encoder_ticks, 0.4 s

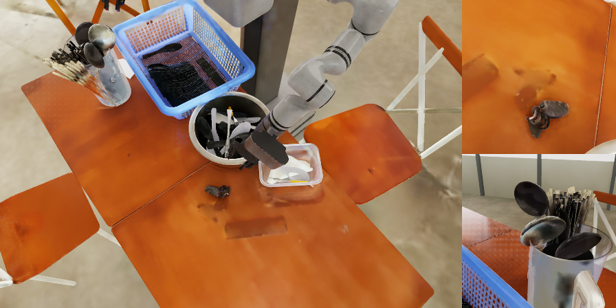R joints -24 65 -94 -115 -60 -35 112, 324 -243 214, 66 56 -50, 65 -76 1, 31. L joints -10 -55 103 71 76 62 177, 366 430 133, 37 -25 -90, 18 -93 33, 38. Camera 629 697 916, -30 -33 -89, -75 66 0
1771,2785,978,739,1360,1652,3319,31,1931,1424,3218,2859,2915,2757,4066,38

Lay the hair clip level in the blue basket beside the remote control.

1771,2785,978,739,1360,1652,3319,32,1929,1410,3215,2814,2905,2764,4102,36
